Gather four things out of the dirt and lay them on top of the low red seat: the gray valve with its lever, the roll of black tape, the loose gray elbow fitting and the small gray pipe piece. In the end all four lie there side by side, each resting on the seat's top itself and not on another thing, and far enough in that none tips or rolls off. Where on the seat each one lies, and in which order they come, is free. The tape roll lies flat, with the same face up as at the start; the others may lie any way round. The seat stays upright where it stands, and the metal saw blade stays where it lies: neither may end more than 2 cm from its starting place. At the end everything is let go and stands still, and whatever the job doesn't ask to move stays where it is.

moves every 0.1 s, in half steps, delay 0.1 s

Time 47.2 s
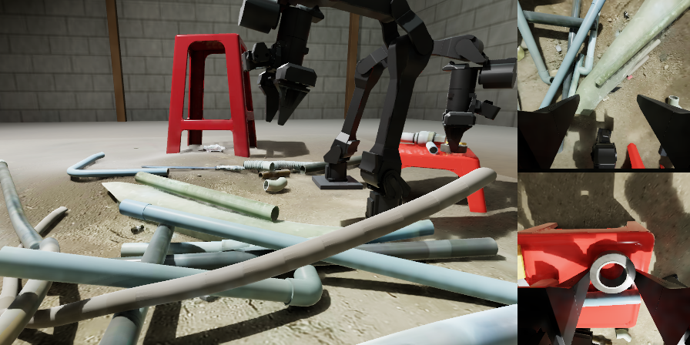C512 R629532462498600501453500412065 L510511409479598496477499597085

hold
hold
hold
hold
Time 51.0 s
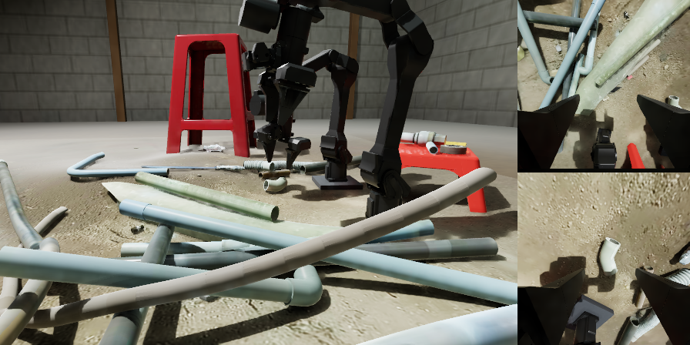C512 R517551494493599509433489574067 L510511409479598496477499597085

R494574503494508497506
R496560502
R498544502
R500528500
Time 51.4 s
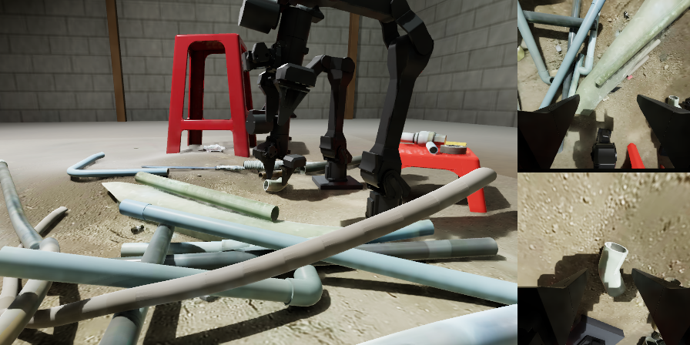C512 R516563494495600505438493578064 L510511409479598496477499597085

R502524500
R500512500500500500460
R500504500500500500460
R500500500500500500460
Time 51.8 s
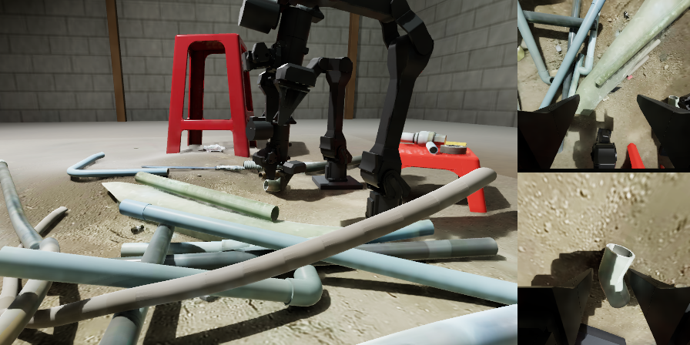C512 R516567494495600505437493578041 L510511409479598496477499597085

R500500500500500500469
R500500500500500500470
R500500500500500500470
R500500500500500500470
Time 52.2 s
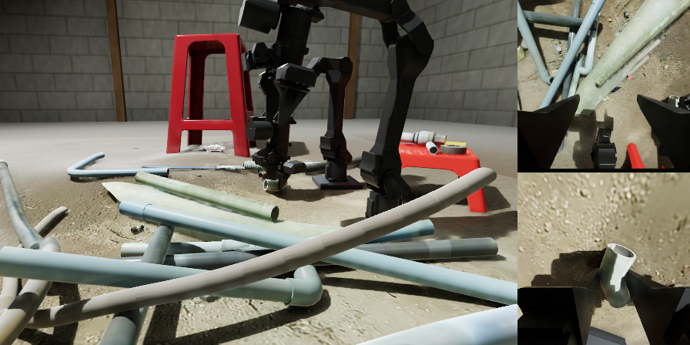C512 R516567494495600505437493578032 L510511409479598496477499597085

R500484500
R500468500
R506436503
R512412505
R510424503
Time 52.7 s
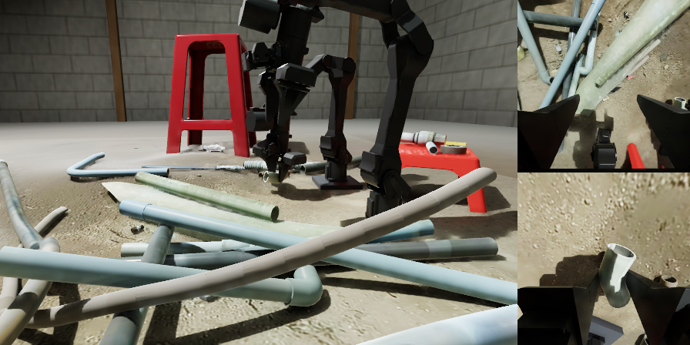C512 R516561494495600505437493578032 L510511409479598496477499597085

R508450503
R502478500
R500492500
hold
